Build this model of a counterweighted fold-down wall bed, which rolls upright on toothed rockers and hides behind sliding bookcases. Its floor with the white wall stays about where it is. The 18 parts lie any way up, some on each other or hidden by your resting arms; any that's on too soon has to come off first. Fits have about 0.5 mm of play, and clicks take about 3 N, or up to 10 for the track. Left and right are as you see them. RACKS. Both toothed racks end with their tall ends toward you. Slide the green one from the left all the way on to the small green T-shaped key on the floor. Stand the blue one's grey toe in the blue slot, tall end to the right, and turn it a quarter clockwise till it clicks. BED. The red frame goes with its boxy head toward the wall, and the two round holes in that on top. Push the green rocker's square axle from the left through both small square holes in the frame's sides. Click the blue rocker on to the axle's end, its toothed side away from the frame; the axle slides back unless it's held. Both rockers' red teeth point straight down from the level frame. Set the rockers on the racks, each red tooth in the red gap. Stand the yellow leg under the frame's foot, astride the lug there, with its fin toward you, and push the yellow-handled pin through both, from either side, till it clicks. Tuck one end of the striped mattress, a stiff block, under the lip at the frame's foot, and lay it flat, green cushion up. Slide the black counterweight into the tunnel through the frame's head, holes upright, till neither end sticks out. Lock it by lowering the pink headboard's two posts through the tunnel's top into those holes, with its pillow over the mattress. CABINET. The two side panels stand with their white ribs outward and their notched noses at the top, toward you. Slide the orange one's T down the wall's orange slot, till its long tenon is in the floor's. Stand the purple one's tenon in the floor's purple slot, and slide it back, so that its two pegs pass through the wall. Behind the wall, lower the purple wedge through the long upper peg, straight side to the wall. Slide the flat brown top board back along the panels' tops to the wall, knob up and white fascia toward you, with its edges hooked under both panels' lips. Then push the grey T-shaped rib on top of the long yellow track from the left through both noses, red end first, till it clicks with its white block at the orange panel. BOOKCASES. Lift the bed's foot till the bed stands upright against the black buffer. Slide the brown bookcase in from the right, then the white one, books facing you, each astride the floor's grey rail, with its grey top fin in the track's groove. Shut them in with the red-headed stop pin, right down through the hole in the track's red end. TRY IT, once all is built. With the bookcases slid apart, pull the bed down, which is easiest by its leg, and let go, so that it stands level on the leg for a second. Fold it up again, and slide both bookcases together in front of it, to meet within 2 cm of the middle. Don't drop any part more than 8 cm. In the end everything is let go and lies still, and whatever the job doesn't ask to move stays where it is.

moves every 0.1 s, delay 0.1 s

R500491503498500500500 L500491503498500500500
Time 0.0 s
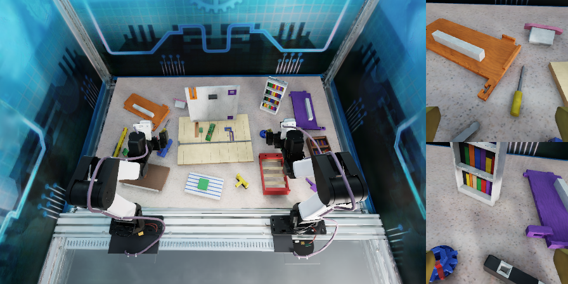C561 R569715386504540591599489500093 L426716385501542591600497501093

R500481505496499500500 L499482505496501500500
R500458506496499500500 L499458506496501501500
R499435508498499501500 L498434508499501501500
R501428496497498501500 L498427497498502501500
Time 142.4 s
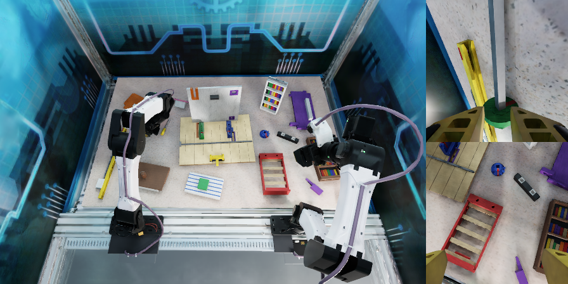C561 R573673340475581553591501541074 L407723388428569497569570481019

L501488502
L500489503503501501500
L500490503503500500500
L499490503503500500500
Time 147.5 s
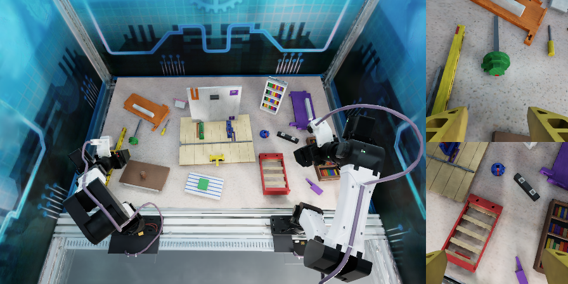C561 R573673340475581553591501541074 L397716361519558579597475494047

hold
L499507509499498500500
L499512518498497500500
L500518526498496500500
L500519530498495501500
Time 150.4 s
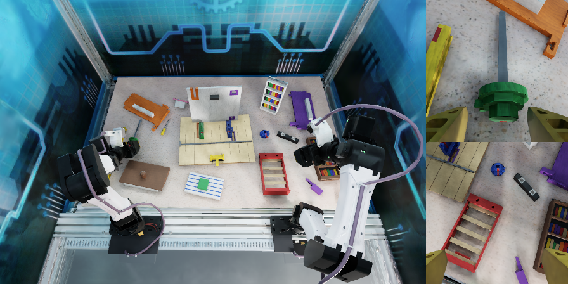C561 R573673340475581553591501541074 L400729378518560578597475497047

hold
L503498500501501500500
L504497500502502499500
L504498500
L503498499
L504499498
L504500498
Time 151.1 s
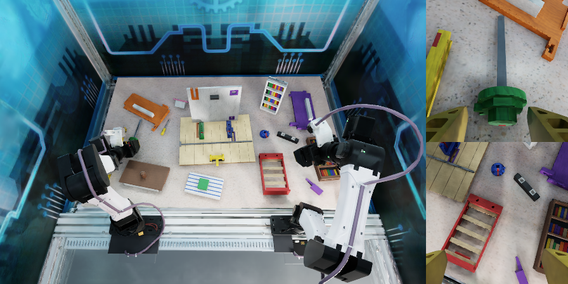C561 R573673340475581553591501541074 L400729379518559579597475497047

L504500498
L504500498
L504500497
L504501497
L503501497
L502501497
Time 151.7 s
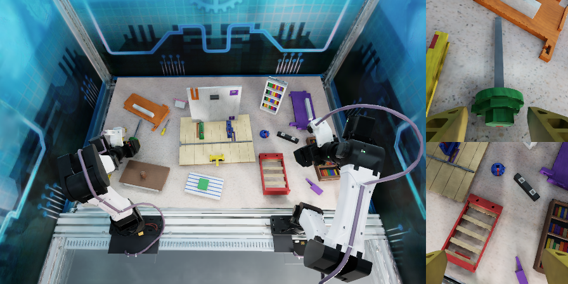C561 R573673340475581553591501541074 L401728379519559579597475496047

L501501498
hold
hold
hold
L499500499499499500500
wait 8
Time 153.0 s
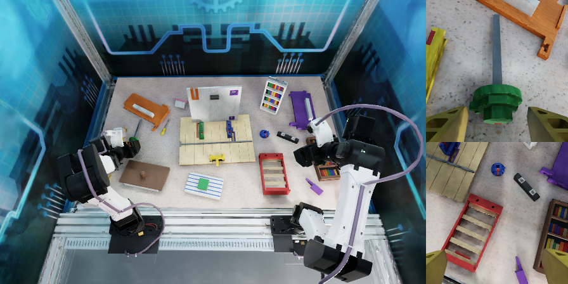C561 R573673340475581553591501541074 L402729378520559578596474495047

hold
hold
hold
hold
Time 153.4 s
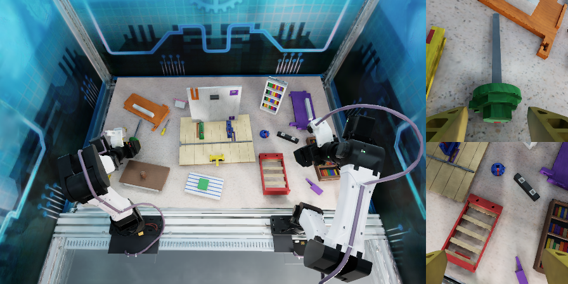C561 R573673340475581553591501541074 L402729378520559578596473496047

L498499500501499501460
L498499500501499501460
L499499500501499501473
L500500500500499501479
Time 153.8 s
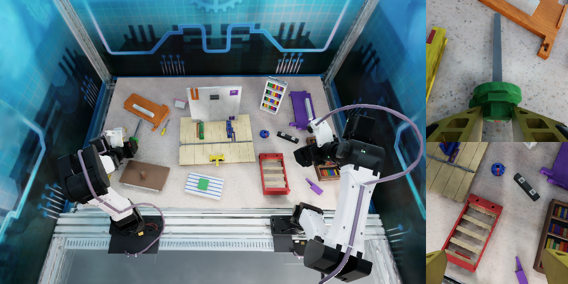C561 R573673340475581553591501541074 L401729378519559578596474496021

L500500500501500501479
L500499501501500501479
hold
hold
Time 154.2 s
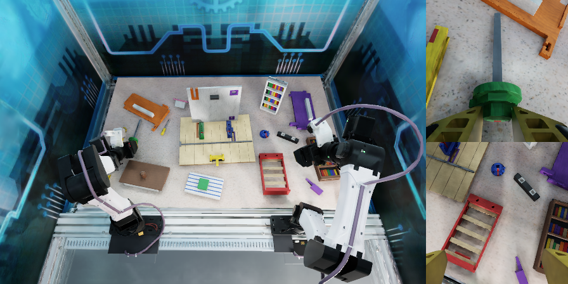C561 R573673340475581553591501541074 L401729378518560578597474497021

hold
hold
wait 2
R500510502492503502491 L500493500499500500490
R500520504483507504491 L499487498498499499490
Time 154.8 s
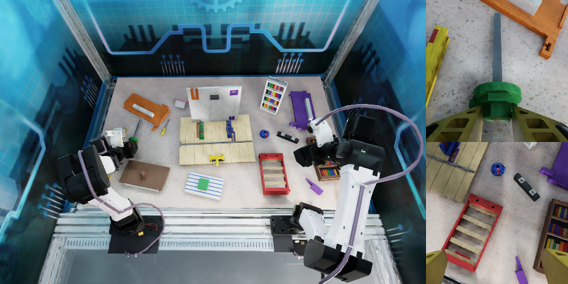C561 R573673340475581553591501541072 L401729378518559578597475497021

R499539506468513504475 L501479497497499499490
R498555506455519503479 L502476498496499498490
R498561500449523495476 L509473500495498498490
R499559494448525488486 L515472500494498498490
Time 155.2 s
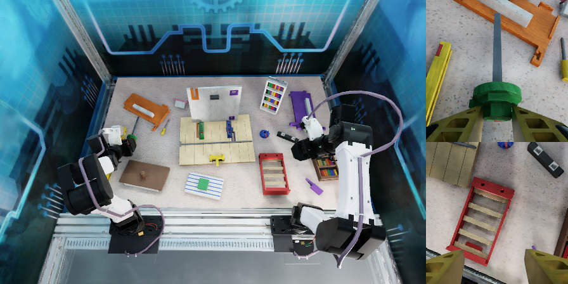C561 R570687344474593524593518531042 L402721378517558579597476497021

R500549487454521481493 L523471496493498498490
R501540484460518478500 L525470493493497498490
R503527483470514479500 L530466487493497498490
R505516483477511481500 L533463482493496498490
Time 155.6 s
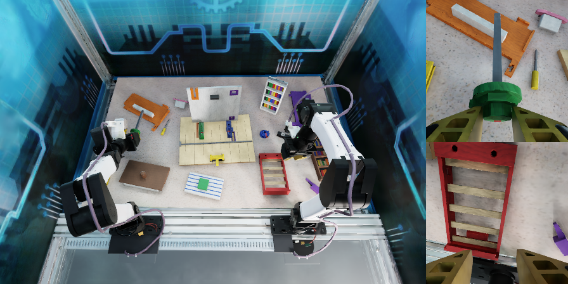C561 R567705344486597482599515508032 L410710377518558579597477496021

R508504486486508486500 L535458472493496498490
R508497487490505490500 L535455463493495498490
R507495487492503493500 L528461455493494498490
R506495487492501495500 L521467451493493498490
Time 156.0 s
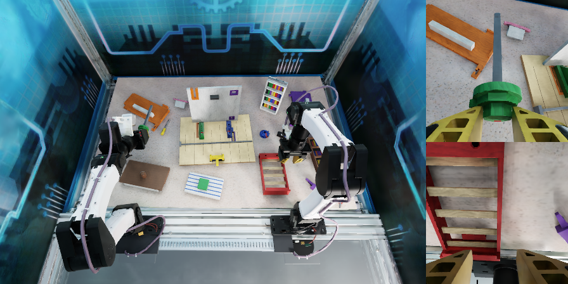C561 R567709343494596473600506500032 L425693370520556580597476492021

R505495487493501496500 L511480459493494499490
R505495487493500496500 L507487468493495499490
R504496489493500497500 L500496482493496500490
R502497491495500498500 L497499490494496500490
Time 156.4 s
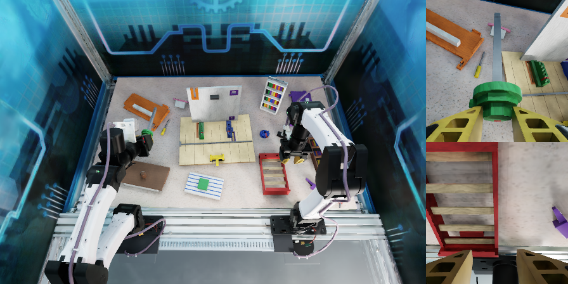C561 R568708342496595470600504499032 L432684359521556580596474493021

R501498494496500499500 L494499496496496501490
R500499496 L495496498498497501490
L496494499
L497493499
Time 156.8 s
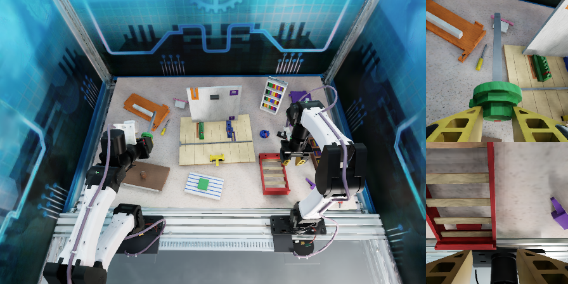C561 R569708340498594466600502498032 L432685357519559579597474495021

L498494500
L498496500
L499500500
hold
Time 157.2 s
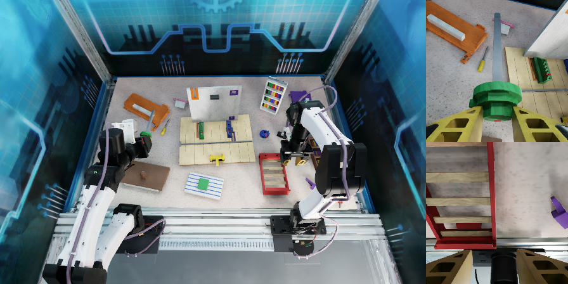C561 R569708340498594466600502498032 L431683357518558579597475497021

hold
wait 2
R499515498501500499500
R498529496
R498530496
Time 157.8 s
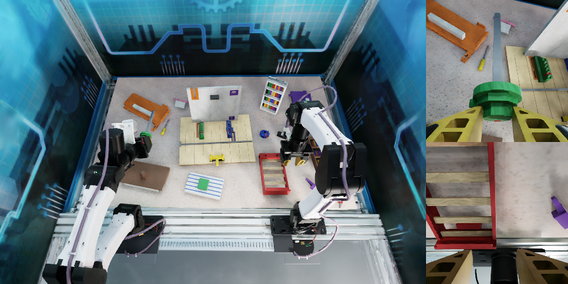C561 R568709339498594465600502499032 L431683357518559579597475497021

R499532497502500498500
R499531500504500499500
R500532497504500499500
R501527499504500499500
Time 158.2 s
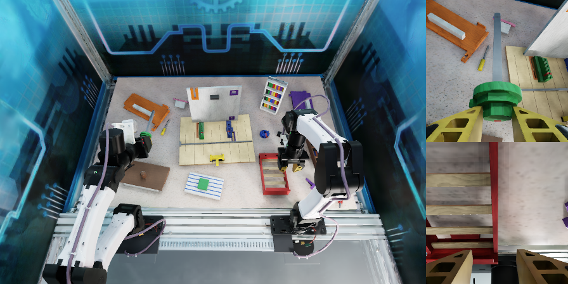C561 R568717336499593463600501499032 L431683357518559579597475497021

R501523500504500499500
R500520501504500499500
R500519498
R501517498502500500500
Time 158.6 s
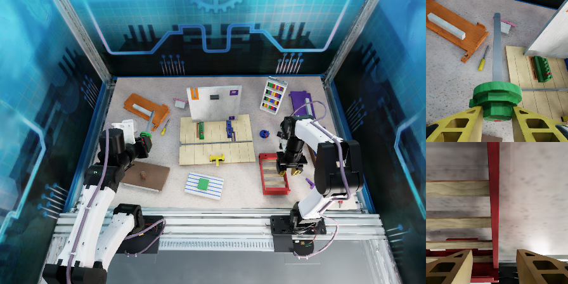C561 R568722335499593464600500500032 L431683357518559579597475497021

R501516498
R501515497501500500500
R501515496
R501514496
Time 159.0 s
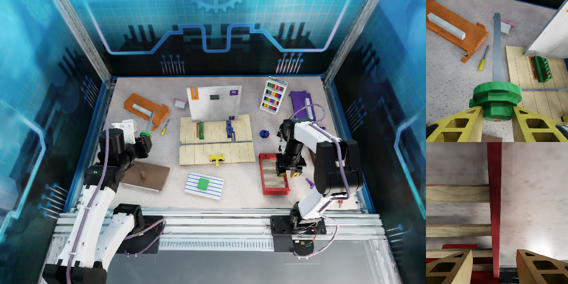C561 R567725334500593464600500500032 L431683357518559579597475497021

R501511497
R501509499
R501508500
R501507499
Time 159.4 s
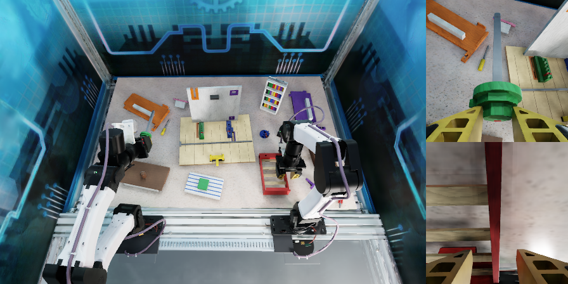C561 R568726333500593463600500500032 L431683357518559579597475497021

R501507499
R501507499
R501506499
R501503501
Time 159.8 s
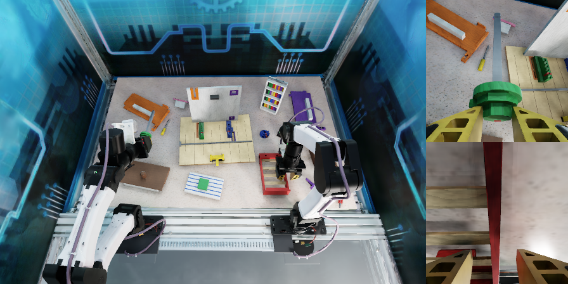C561 R568727332500593464600500500032 L431683357518559579597475497021

R501502501
hold
hold
hold
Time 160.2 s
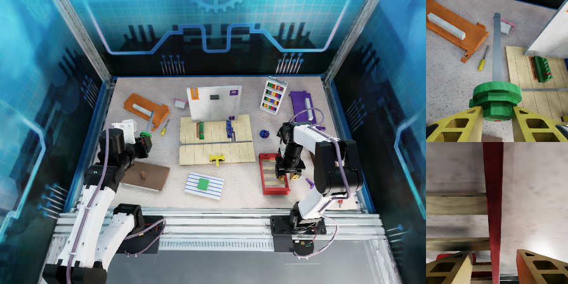C561 R568728333500594465600500500032 L431683357518559579597475497021

hold
R500499500499500500468
R500499500499500500468
R500499500499500500488
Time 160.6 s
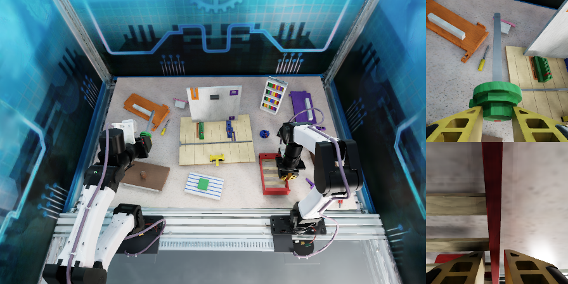C561 R568728333500594465600500500009 L431683357518559579597475497021

R500499500499500500495
R500499500499500500495
R499499500499500500495
hold
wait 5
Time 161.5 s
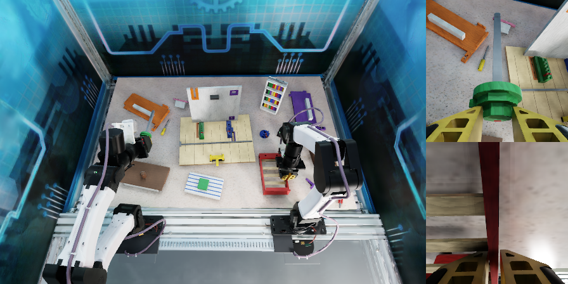C561 R568728333500593464600500500006 L431683357518559579597475497021

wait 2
R500491498 L506506501499508503490
R501482496499501499495 L513511502499517507490
R497471501501501499495 L523520501500531513490
R493462506504502498495 L532528500501543516490
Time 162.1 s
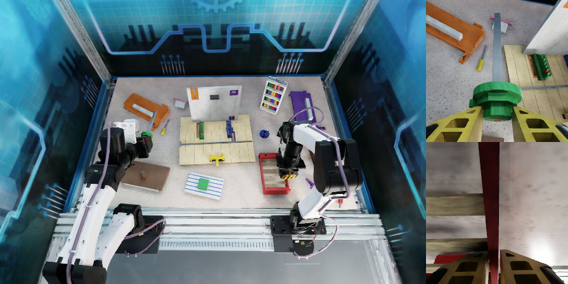C561 R568726333500593463600500500006 L432684358521560577597479490022

R469452517514500497495 L536530497504550516490
R448446525521498497495 L537533493506553515490
R428455525524495499495 L538534487510555513490
R421467522524496501495 L539530483515556510490
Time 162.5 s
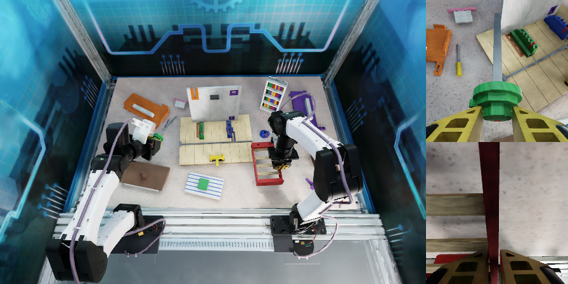C561 R556714341504597477600498506006 L441692360541564565587495450022

R425480512520497503495 L537526480518555506490
R428486509519499505495 L534523478520553503490
R442491510516500506495 L531518476522549499490
R453494511514500506495 L530515474523547496490
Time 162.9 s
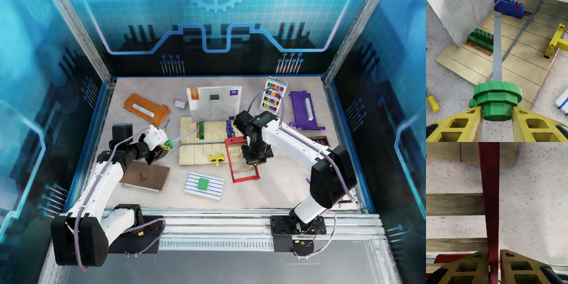C561 R532707341504600493598497517006 L450698358563560549553513416022

R471495512511501506495 L524512475519537494490
R483495514509502505495 L518509477513528493490
R489495515508503505495 L512507479507518494490
R489495514508502505495 L509506481502512494490
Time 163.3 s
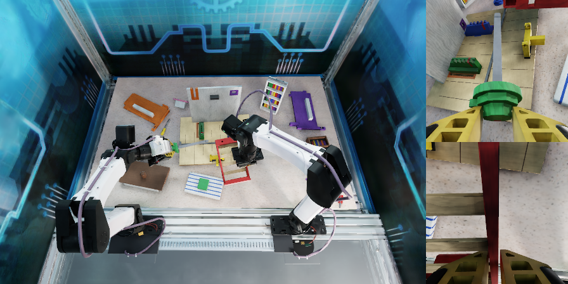C561 R525707340504600497598497518006 L455700356577551538524531408022

R489495514508501505495 L507508482497508495490
R489495514508501505495 L506510482494506495490
R491495512507501504495 L505511482493505495490
R493495508505501504495 L505511483493504495490
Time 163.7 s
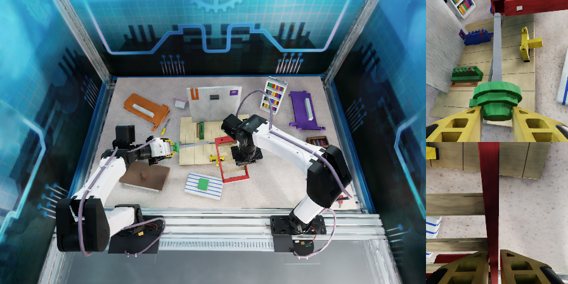C561 R524707342502600500599498517006 L456700355580549536519537409022

R495496504503500502495 L504509485493503496490
R497497501 L503506489494502497490
R499497500 L501503493496501498490
R501498499 L500503494496501499490
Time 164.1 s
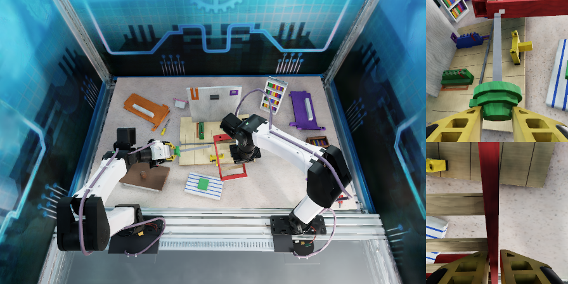C561 R523707344500600503599499516006 L457701353582547532517533407022

R501498499 L500503496497500500490
R501498499 L500502497
R501498500
R501498500
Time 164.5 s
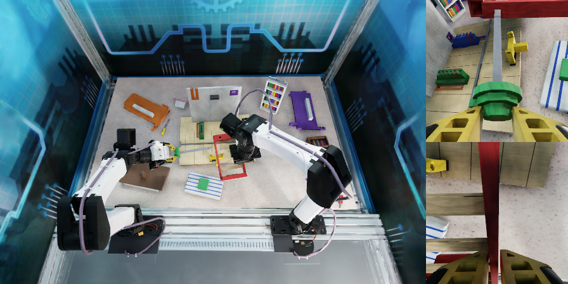C561 R523707344500600504599499516006 L457702351583547530517530406022

hold
hold
hold
L502501502
L505503503
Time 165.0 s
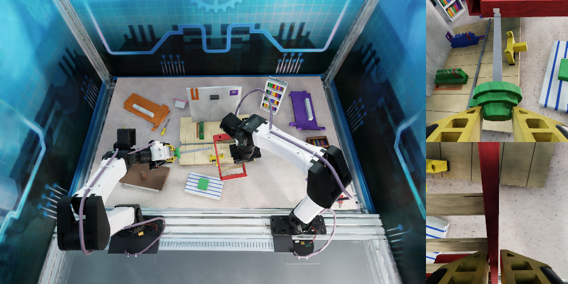C561 R523706344500600504599499516006 L457702351583547530517530406022

L506504504500499500490
L506503506
L504501508
L501500509
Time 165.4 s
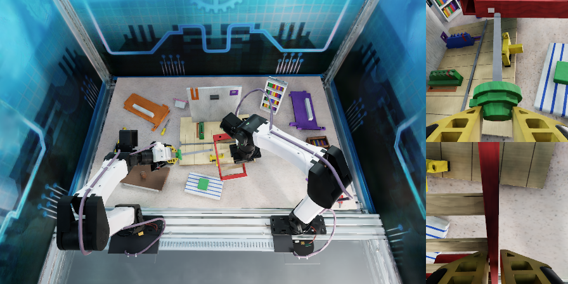C561 R523706344500600504599500516006 L459703350584547528517528405021

L500501509
L500501508
L500501508
L500501506
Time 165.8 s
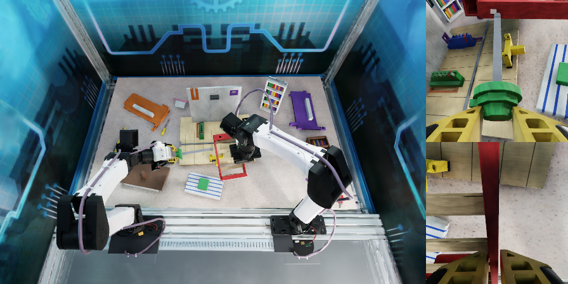C561 R523706344500600504599500516006 L459703351584547529517528406021

L499501505
L499500503
hold
hold
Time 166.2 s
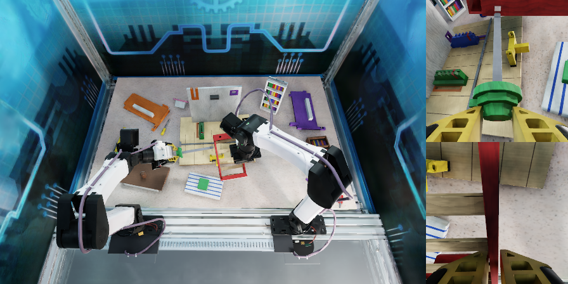C561 R523706344500600504599500516006 L459703352583547531518530406021

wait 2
L502497500
L505495501500501499490
L504495501
L502495502
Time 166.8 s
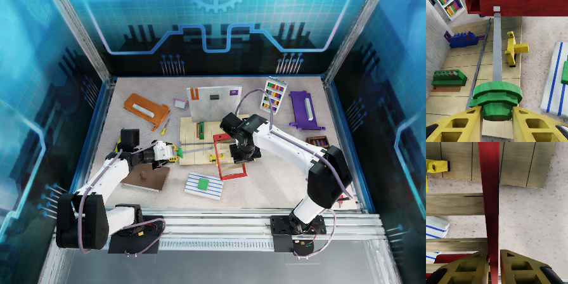C561 R523706344500600504599500516006 L460703352583548530518529406021

L502496503
L502496503
L503496502
L502497502
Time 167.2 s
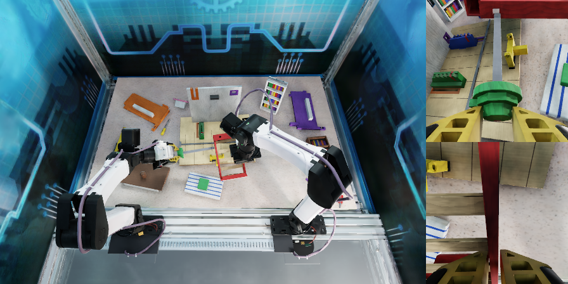C561 R523706344500600504599500516006 L460703352583547530517529406021

L502498502
L502499503
L502498503
L502498503
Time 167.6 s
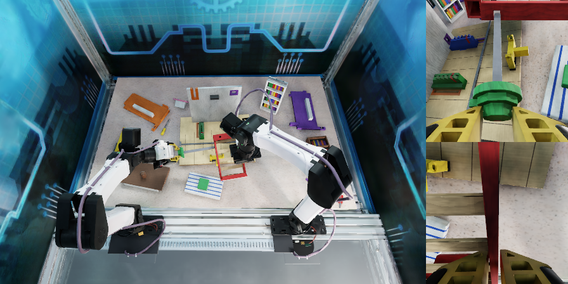C561 R523706344500600504599500516006 L461703352583547530517529406021

L502497502
L503497501
L503498501
L503499501
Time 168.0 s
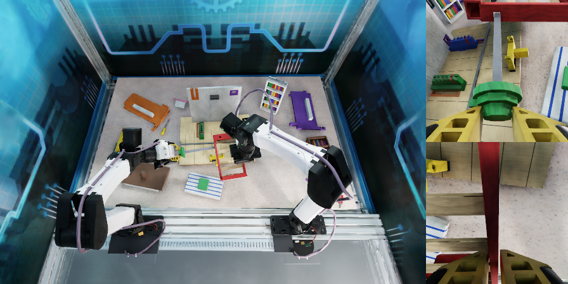C561 R523706344500600504599499516006 L462703352583547529517529406021

L502499502
L501498502
L500498501
L500499501
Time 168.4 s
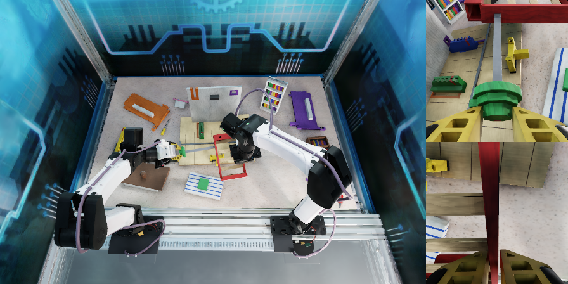C561 R523706344500600504599499516006 L462703353583547530517529406021

hold
L500499501
hold
hold
L499499501
L499499501
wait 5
L504499503501499500490
L509500505500498501490
L517500507
L522500508
L526500509
L526500510499497499490
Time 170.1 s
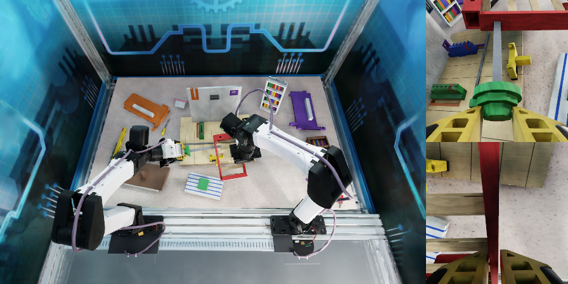C561 R523706344500600504599499516006 L468702354583548530517530406021

L519500509499497499490
L516499509500497499490
L515499509500497500490
L516498509500497500490
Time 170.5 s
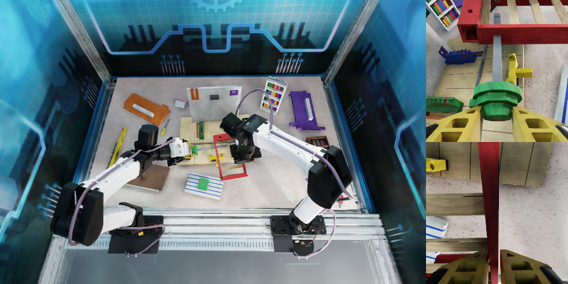C561 R523706344500600504599499516006 L475703355583547530517529406021

L512498509500497500490
L510498508
L509498507
L510498507501499500490
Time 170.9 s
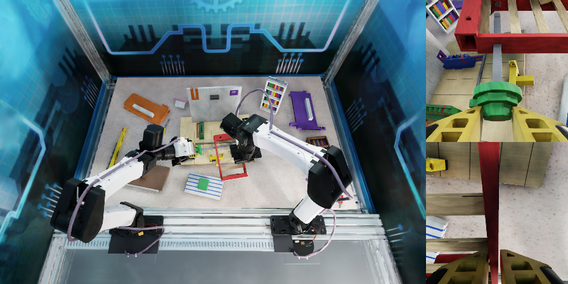C561 R523706343501600504599499516006 L478703355583547530518529406021

L510498506
L511498506501500500490
L509498505
L507498505
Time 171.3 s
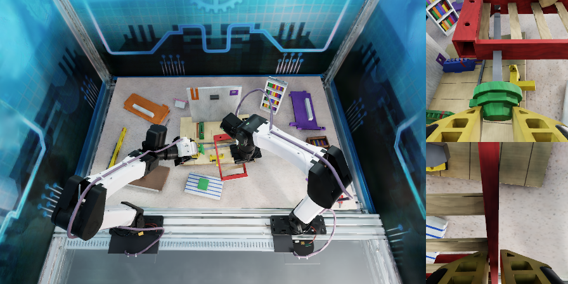C561 R523706343501600504599499516006 L481703355583547530517530406021

L505498504
L504498504
L504498504
L503498504
